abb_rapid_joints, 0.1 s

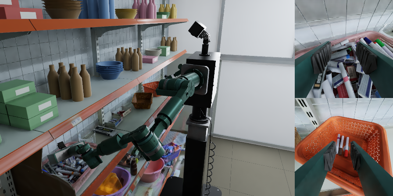R joints 104 -68 -27 -102 -147 -84 147, 459 -750 133, 81 -9 -58, -12 -99 -1, 28. L joints 97 21 -69 -67 5 -19 -74, 541 690 133, 82 -30 -49, -35 -94 0, 45. Camera -225 1396 779, 35 -87 -34, -93 -37 0
T_ROB_R: MoveAbsJ [104.0,-67.8,-27.3,-101.9,-147.4,-84.4,146.9], vmax, fine, tool0;
T_ROB_R: g_MoveTo 27.8;
T_ROB_L: MoveAbsJ [96.6,20.8,-68.8,-67.5,5.3,-19.2,-73.9], vmax, fine, tool0;
T_ROB_L: g_MoveTo 44.9;

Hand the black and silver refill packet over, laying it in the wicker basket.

T_ROB_R: g_MoveTo 28.0;
T_ROB_L: MoveAbsJ [95.9,20.5,-68.1,-65.5,5.1,-21.1,-74.2], vmax, fine, tool0;
T_ROB_L: g_MoveTo 43.0;
